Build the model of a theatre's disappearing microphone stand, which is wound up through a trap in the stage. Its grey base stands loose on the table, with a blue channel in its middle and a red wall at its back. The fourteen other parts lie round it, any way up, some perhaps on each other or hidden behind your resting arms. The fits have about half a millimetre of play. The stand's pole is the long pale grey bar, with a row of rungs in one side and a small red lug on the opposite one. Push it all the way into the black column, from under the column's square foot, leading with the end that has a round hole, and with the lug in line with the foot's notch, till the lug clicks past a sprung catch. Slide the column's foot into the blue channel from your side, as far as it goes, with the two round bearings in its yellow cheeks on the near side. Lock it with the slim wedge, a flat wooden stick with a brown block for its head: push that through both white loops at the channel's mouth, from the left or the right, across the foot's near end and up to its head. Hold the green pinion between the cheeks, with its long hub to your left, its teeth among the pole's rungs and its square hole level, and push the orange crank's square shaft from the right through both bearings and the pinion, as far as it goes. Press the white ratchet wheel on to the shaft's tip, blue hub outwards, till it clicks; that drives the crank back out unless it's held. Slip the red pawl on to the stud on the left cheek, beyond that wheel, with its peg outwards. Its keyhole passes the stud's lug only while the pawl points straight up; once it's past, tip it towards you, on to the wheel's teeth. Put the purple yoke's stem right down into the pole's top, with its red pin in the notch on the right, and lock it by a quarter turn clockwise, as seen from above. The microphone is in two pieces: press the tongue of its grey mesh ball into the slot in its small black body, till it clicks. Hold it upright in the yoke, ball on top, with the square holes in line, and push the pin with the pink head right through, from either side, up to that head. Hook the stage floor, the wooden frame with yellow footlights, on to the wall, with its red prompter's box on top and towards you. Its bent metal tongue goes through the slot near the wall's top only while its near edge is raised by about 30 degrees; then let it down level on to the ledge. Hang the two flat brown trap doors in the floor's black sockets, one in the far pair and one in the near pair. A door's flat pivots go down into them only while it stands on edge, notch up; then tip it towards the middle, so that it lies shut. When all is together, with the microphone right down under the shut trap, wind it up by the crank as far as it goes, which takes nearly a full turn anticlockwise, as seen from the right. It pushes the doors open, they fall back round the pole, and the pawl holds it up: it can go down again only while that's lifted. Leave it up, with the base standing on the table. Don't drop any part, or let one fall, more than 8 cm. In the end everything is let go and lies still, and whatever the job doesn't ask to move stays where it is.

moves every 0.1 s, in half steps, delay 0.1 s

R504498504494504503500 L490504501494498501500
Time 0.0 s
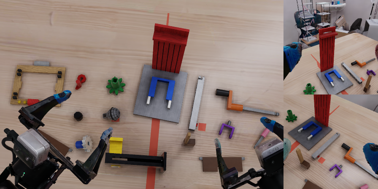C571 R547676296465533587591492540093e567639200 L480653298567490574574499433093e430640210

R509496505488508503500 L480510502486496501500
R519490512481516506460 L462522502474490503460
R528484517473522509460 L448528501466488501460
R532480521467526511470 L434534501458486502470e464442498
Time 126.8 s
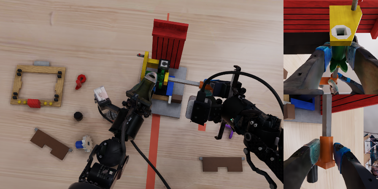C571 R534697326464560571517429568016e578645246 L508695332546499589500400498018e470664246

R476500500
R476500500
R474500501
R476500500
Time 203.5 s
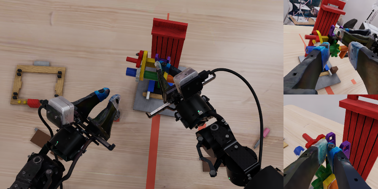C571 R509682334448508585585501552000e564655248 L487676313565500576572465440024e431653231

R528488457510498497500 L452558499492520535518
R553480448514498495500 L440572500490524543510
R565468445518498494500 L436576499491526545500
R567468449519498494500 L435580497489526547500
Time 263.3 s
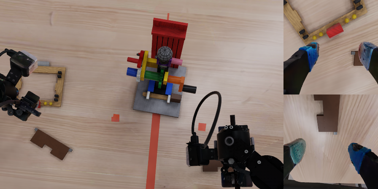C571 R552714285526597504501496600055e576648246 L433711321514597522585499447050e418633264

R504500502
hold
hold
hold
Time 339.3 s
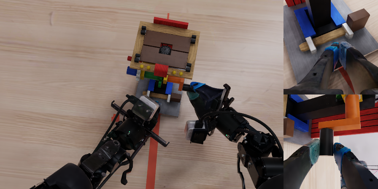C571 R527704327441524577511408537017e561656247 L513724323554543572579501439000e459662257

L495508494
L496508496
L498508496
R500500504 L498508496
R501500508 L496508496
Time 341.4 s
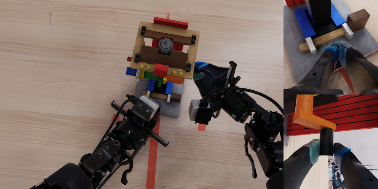C571 R528692334442525577509407537017e567653248 L513724323554543572580501439000e459662257

R492480479 L497508494
R492484477 L497508494
R491488475 L495508494
R491492473 L495508494
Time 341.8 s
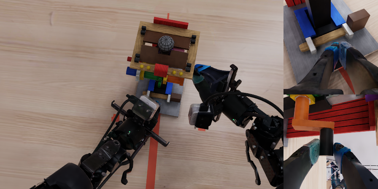C571 R528689331442524578510407536017e569653243 L513724323554543572580501439000e459662257

R491498471 L497508494
R491502471 L497506494
R491506471 L497506494
R493508473 L499506494
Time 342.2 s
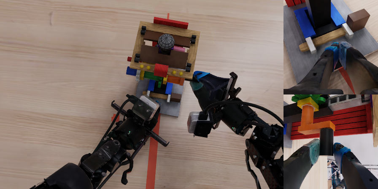C571 R527689326442524578511407536017e570653240 L513724323554543572580501439000e459662257

R493514473 L497506494
R493518475 L497506494
R494522477 L497506494
R494526479 L499506494
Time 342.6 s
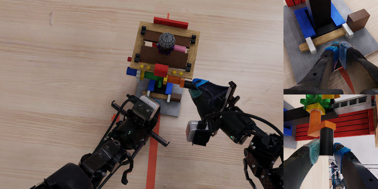C571 R526690323442522578511407535017e570653237 L513724323554543572580501439000e459662257

R496532482 L497506494
R496538482 L497506494
R497542486494500499490 L497506494
R499540492494500499490 L498506496
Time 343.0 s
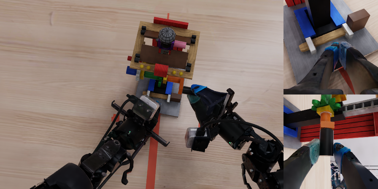C571 R525695320441522577511407535017e569654238 L513724323554543572580501439000e459662257

R502532502 L497506494
R503526508 L497506494
R503526512 L497506494
R503522514 L498506496
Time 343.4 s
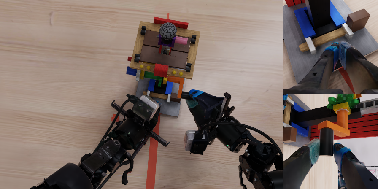C571 R526701321441524577511408537017e566655240 L513724323554543572580501439000e459662257

R503514510 L499506494
R503510510 L497506494
R501510512 L498506496
R501508510 L498506496
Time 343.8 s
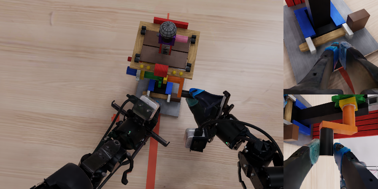C571 R526703323441524577511408537017e564656243 L513724323554543572580501439000e459662257

R501506508 L500506496
R503506512 L499506494
R503506512 L497506494
R503504512 L498506496
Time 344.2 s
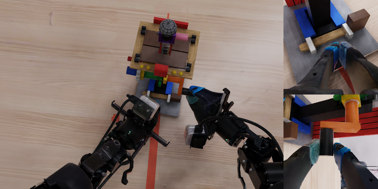C571 R527704325441524577510408537017e563656245 L513724323554543572580501439000e459662257

R501502508 L498506496
R500502504 L497506494
L497506494
L497506494
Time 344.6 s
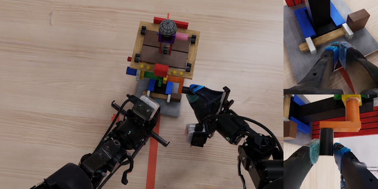C571 R527704325440524577510407536017e563656246 L513724323554543572580501439000e459662257

L497506494
L498506496
L497506494
L499506494
R500498498 L498506496
R500498496 L497506494
R499496492 L498506496
R497494488 L500506496
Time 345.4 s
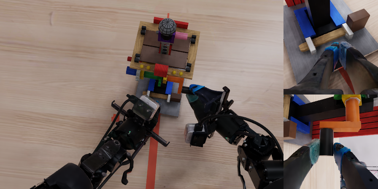C571 R526704325441524577510408537017e563656245 L513724323554543572580501439000e459662257

R495494490500498500514 L498506496
R497496494500498502514 L498506496
R498498498500500502510 L498506496
L497506494
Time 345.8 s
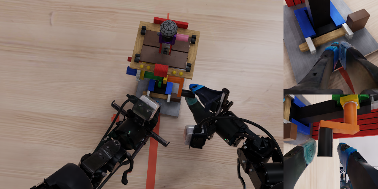C571 R526703324441524577510408537029e564656244 L513724323554543572580501439000e459662257

L497506494
L498506496
R516494478 L498506496
R530486461 L499506494
R539486450 L497486494
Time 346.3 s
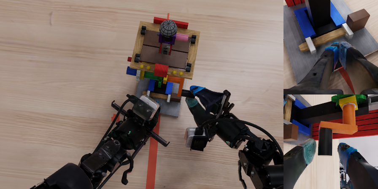C571 R528702320440524576510408537029e566655241 L513724323554543572580501439000e458662256

R538484456 L500468496
R523488471 L500468502
R509494489 L498458502506498495500
R500494500 L492454499506498495500
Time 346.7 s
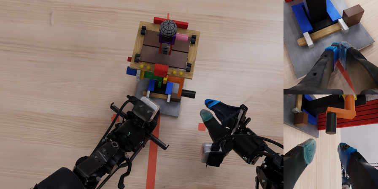C571 R534701314441526577509408538029e571652235 L512722320553549569579501439000e454662253

R498496502 L489456495508498495500
R498496502 L492460499508498495500
R500496502 L496466500506500495500
R500496502 L496468504506498495500
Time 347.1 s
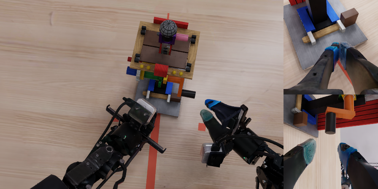C571 R534701314441525577510408538029e571652235 L510717317554548569579501438000e449662250

L497470506508498495500
L496470504508498495500
L495472507506498495500
L497472506506498495500
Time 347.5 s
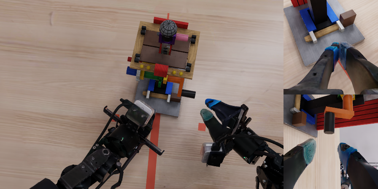C571 R534700314441525577510408537029e571652235 L509715316553548569579501439000e446661248

L499476510506498495500
L501480510506498495500
L501482512506498495500
L503482512506498495500
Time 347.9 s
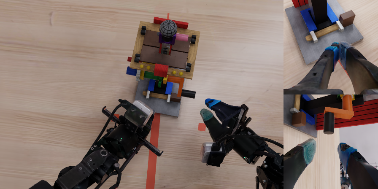C571 R534700314441525577510408537029e571652235 L508714315554548569579501439000e445661248

L501484514506498495500
L501484514506498495500
L503486510506500497500
L503490506
L500494504
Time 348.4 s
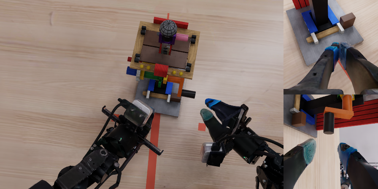C571 R534700314441525577510408537029e571652235 L508713316554547570579500439000e445661248

hold
hold
hold
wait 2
R509496487500500500530 L491492489500500500540
